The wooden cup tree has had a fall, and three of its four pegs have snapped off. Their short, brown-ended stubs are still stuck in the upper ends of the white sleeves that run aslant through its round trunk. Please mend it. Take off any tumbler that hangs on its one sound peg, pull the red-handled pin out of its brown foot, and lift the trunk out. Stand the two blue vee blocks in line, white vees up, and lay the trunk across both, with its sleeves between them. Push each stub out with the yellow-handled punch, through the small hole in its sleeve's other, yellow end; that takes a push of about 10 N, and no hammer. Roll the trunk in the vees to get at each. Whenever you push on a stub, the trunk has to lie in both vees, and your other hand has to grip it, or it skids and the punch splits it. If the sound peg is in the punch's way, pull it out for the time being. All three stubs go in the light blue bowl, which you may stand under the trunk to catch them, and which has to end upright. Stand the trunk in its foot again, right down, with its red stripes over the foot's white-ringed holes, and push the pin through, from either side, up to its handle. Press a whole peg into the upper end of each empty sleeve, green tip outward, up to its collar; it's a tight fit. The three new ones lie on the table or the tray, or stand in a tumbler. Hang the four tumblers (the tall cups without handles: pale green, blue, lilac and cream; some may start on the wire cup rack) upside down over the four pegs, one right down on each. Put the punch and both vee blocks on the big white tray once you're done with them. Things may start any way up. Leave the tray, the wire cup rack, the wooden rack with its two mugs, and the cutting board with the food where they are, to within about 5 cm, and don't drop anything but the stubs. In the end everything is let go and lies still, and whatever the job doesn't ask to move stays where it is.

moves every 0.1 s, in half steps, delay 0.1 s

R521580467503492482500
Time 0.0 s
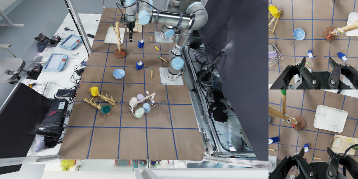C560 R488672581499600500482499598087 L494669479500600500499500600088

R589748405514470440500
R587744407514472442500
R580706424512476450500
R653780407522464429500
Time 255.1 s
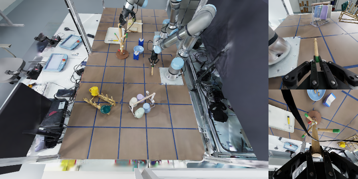C560 R463665524452586485532501405035 L558743460490569428401501514015

hold
hold
hold
hold
R500502500
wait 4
L492498506504494502490
L469494523514474510490
L431486546531446519490
L382472570547414531490
L324448585563382540490
L267416587576354550490
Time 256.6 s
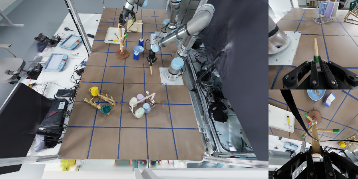C560 R463665524452586485532501405035 L551741465498576435400493494015

L302426566561380540490
L265394547565368542490
L236362520567360544490
L284382508555388534490
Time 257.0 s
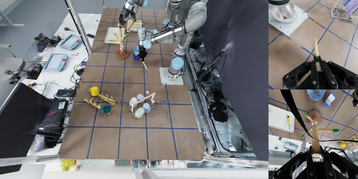C560 R463665524452586485532501405035 L525732475511592463421485440015

L259350483559378536490
L325386479543412527490
L307358458547404529490
L306344438549404529490
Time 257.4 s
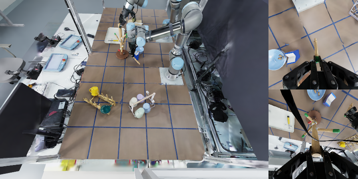C560 R463665524452586485532501405035 L498716475507599491461494408015

L346372447539424523490
L358372438537430521490
L394398447528446515490
L427428462520462509490
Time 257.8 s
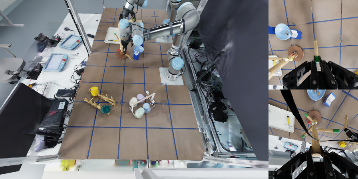C560 R463665524452586485532501405035 L478700468497600509494509401015

L455456475512476506490
L476476487508488504490
L488490492504494502490
L496496496
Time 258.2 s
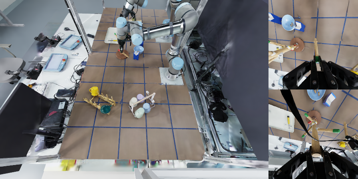C560 R463665524452586485532501405035 L471693465492599515506515401015

hold
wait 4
L481494523504498504490
L438476576518488511490
L386450649537480521490
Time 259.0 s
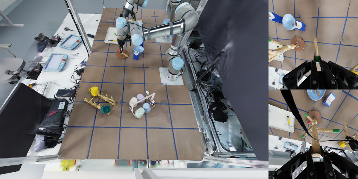C560 R463665524452586485532501405035 L470692464491598516507516402015

L350426715553472526490
L374434688547478523490
L380426700551480518490
L409436669544484513490
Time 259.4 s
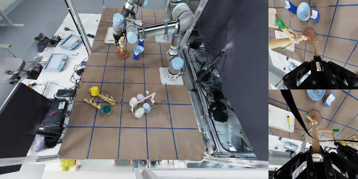C560 R463665524452586485532501405035 L455685485479593531514534407015

L438452624532490509490
L462468581520494505490
L481482545512498504490
L491492524
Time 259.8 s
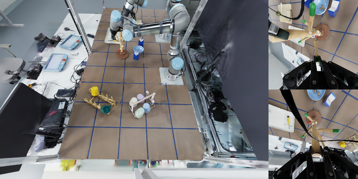C560 R463665524452586485532501405035 L446679501473586543517548414015

L496498512
L498500506
hold
hold
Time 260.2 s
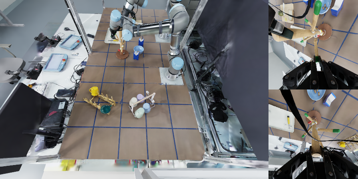C560 R463665524452586485532501405035 L445678503472585545516550415015

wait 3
L502502500
L504502500
L506504500
L508504500
L508502502
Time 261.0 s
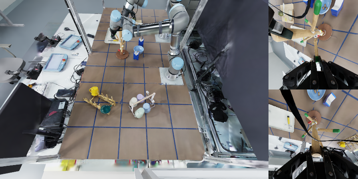C560 R463665524452586485532501405035 L446679503473585545517550415015

L506500502
L506500502
L506500502
L508500502
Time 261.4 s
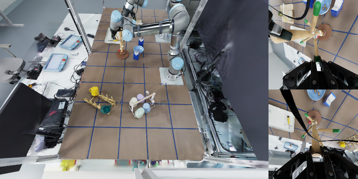C560 R463665524452586485532501405035 L446679503473585545517550415015

L508500500
L508500500
L506500500
L504498500
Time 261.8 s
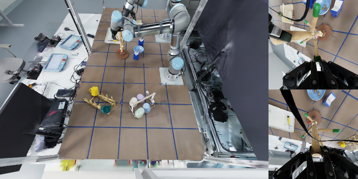C560 R463665524452586485532501405035 L447680503473585545516550415015

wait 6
L502502502
L504506504
L504508506
L506508506
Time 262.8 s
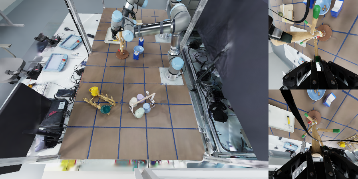C560 R463665524452586485532501405035 L448680503472585545516550415015

L506510508
L506510508
L506510508
L506510508
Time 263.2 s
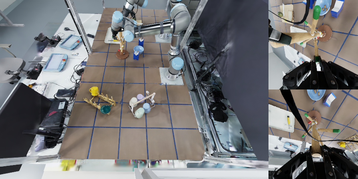C560 R463665523452586485532501405035 L448681504473585545516550415015

L508512508
L508514510
L508512508
L508512508
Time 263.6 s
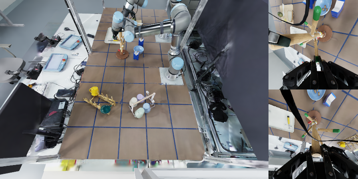C560 R463665523452586485532501405035 L449682505472585545516550415015

L506512508
L506510508
L506510508
L506510506
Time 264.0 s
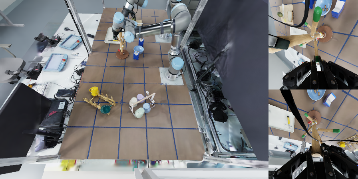C560 R463665523452586485532501405035 L450683506472585545516550415015

L506510506
L506512508
L508512508
L508514508
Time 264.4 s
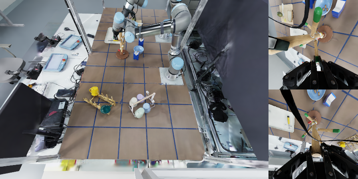C560 R463665523452586485532501405035 L450683506472585545516550415015

L506510506
L506510506
L506510506
L504508504
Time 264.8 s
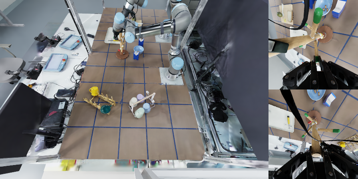C560 R463665523452586485532501405035 L451684507472585545516550415015

L504510504
L506510506
L504510504
L506510506
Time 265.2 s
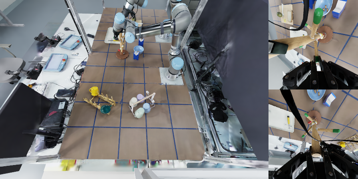C560 R463665523452586485532501405035 L451685507472585545516550415015

L506510506
L506510506
L508512508
L508514508
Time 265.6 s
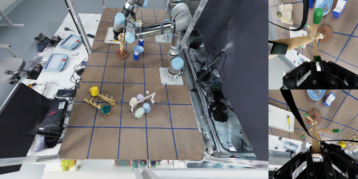C560 R463665523452586485532501405035 L451685507471585545516550415015

L508514508
L508514508
L500500500500500500490
hold
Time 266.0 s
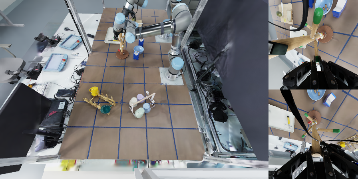C560 R463665524452586485532501405035 L451685507471585545516550415015

hold
hold
L500500500500500500520
L500500500500500500520
L500500500500500500520
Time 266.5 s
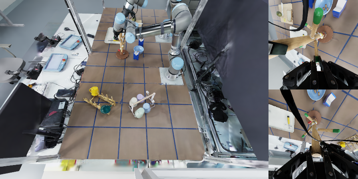C560 R463665524452586485532501405035 L451685507471585545516550415015

L500500500500500500520
L500502500500500500512
hold
hold
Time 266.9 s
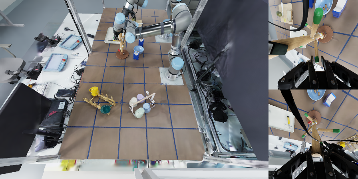C560 R463665524452586485532501405035 L451685507471585545516550415035

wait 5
L508478490
L513458480
L515414476
L515376476
L511350482
L508334488
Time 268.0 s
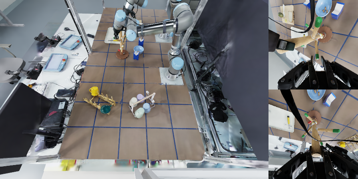C560 R463665524452586485532501405035 L453677505471585545516550415035

L506348494
L504366496
L502406498
L502440498
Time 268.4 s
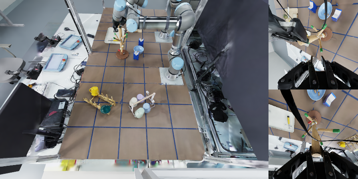C560 R463665524452586485532501405035 L453659504471585545516550415035

L502466498
L500482498
L500490500
L500492500
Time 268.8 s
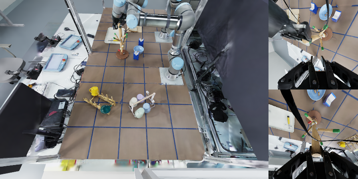C560 R463665524452586485532501405035 L453654504471585545516550415035

L500494500
hold
hold
hold
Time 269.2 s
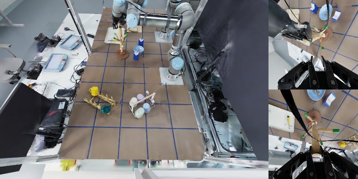C560 R463665524452586485532501405035 L453653504471585545516550415035

hold
hold
R502502500500500500518
R502502500500500500518
R502502500500500500518
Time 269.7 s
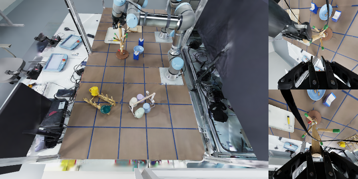C560 R463665524452586485532501405035 L453653504471585545516550415035

R502502500500500498518
R502500500500500498514
hold
hold
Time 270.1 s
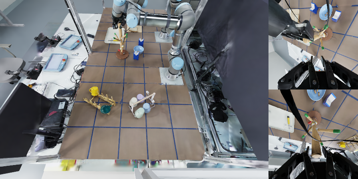C560 R464666524452587485532501405053 L453653504471585545516550415035

hold
hold
hold
hold
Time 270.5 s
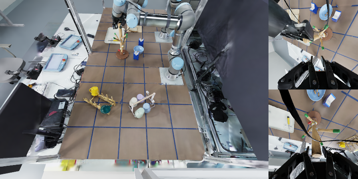C560 R464666523453587485532501405053 L453653504471585545516550415035

hold
R508484504
R516470508
R528440511
R536412513
R532396511
R526386507
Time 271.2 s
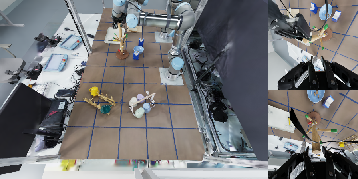C560 R466660525453587485531501405053 L453653504471585545516550415035

R518394503
R510406502
R506432502
R504456502
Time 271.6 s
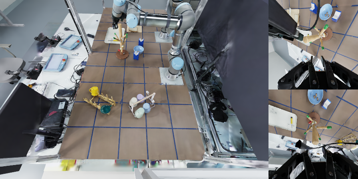C560 R468649525453587485531500405053 L453653504471585545516550415035

R504476502
R502488500
R502494500
R502496500
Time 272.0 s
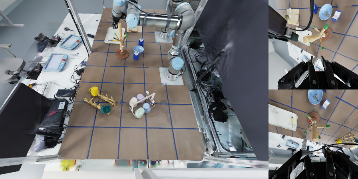C560 R469644525453587485531500405053 L453653504471585545516550415035

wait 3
R508516506506496498500
R529560519520486487500
R563622542537472471500
R604682569557456454500
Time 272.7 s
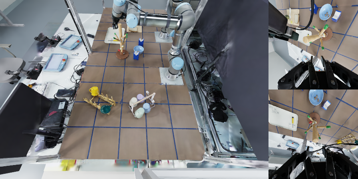C560 R470646526454588486533503406053 L453653504471585545516550415035

R645724596570440438500
R625682582558450446500
R645682596560442438500
R655668601558440434500
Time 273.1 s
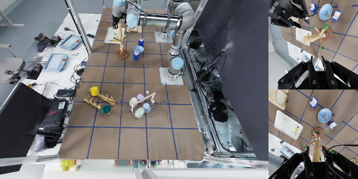C560 R482666534472596501551515415053 L453653504471585545516550415035

R657652603554440434500
R635620590542448443500
R596580563529464459500
R559546540517478475500
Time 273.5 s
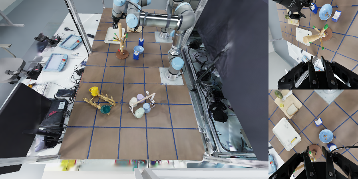C560 R501687547497598521575516436053 L453653504471585545516550415035

R531524521508488488500
R516512512504494494500
R508506506
R504504502
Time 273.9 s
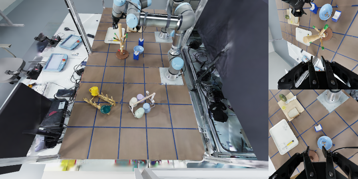C560 R506691550503596526581513442053 L453653504471585545516550415035

hold
hold
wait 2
R520560515516490488500
R572680558551468460500
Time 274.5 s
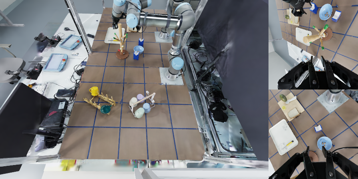C560 R507692551504596527581513443053 L453653504471585545516550415035

R629776606582442434500
R621748598576446440500
R596682577557458452500
R586642573549462459500
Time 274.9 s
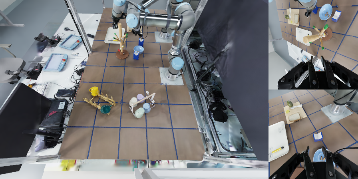C560 R518717559515584551591508460053 L453653504471585545516550415035

R558590550533474471500
R539560535521482481500
R523536521514490488500
R512518510506494494500
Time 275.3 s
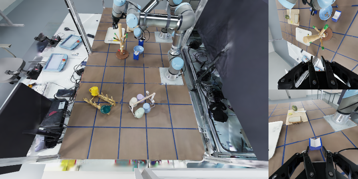C560 R526729566518573566596501472053 L453653504471585545516550415035

R506510506
R502506502
hold
hold
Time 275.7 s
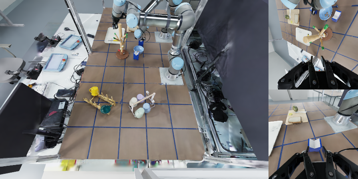C560 R527731567519571568597499474053 L453653504471585545516550415035

hold
hold
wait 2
R498506508500500502533
R498516516502500502533
